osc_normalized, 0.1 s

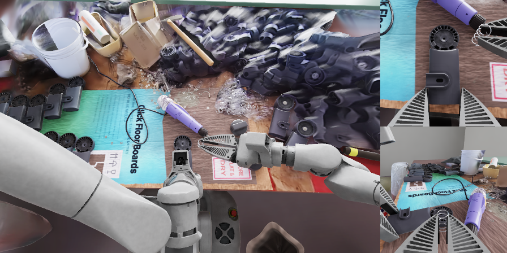R 490 -78 66, 24 91 -33, 97 -25 0, 14. L 388 -13 27, 33 2 -94, 7 -100 0, 60. Camera 268 -44 700, 41 2 -91, 2 -100 -1

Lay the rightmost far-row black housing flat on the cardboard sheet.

[0.013, 0.066, 0.000, 0.000, 0.000, 0.000, 0.87, 0.000, 0.000, 0.000, 0.000, 0.000, 0.000, 0.10]
